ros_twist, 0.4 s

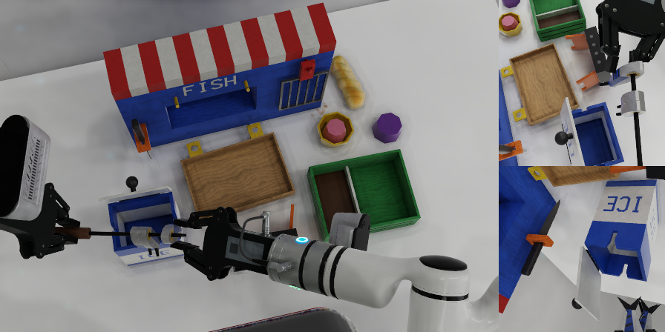R 301 115 214, 46 78 -43, -88 32 -35, 22. L 330 255 230, -9 -37 -93, -97 24 -1, 14. Camera 99 70 1032, 32 -6 -95, -19 -98 0

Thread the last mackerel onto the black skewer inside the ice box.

right_twist: {linear: {x: 0.005, y: 0.025, z: -0.002}, angular: {x: 0.00, y: 0.00, z: 0.00}}
right_gripper: {position: 0.010}
left_twist: {linear: {x: 0.000, y: 0.000, z: 0.000}, angular: {x: 0.00, y: 0.00, z: 0.00}}
left_gripper: {position: 0.000}
